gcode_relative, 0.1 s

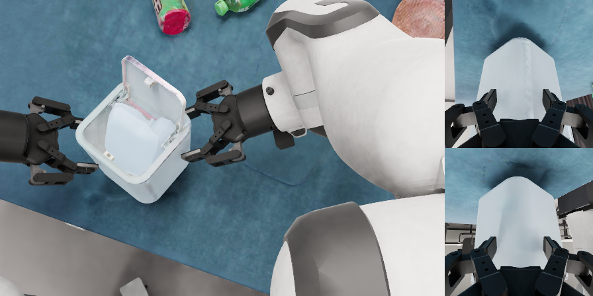R 390 90 142, -40 80 -45, -90 -44 2, 63. L 321 238 151, 34 -68 -65, 90 43 2, 63. Camera 125 -51 860, 34 10 -93, 29 -96 0

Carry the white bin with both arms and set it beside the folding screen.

T1 G91 G1 X-3.0 Y3.8 Z-5.2 A0.1 B-0.1 C-0.2 S62.9
T2 G91 G1 X-2.6 Y4.1 Z-5.0 A0.0 B0.0 C-0.3 S62.9
